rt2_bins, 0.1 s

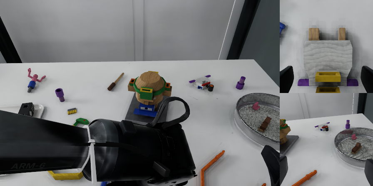R 176 -293 172, 97 1 -25, -3 -99 -13, 100. L 187 -31 49, 25 9 -96, 29 -96 -2, 92. Camera -2 -21 470, 76 1 -65, 0 -100 -1

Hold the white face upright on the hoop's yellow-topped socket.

0 128 128 128 128 128 128 0 129 128 125 128 128 128 18
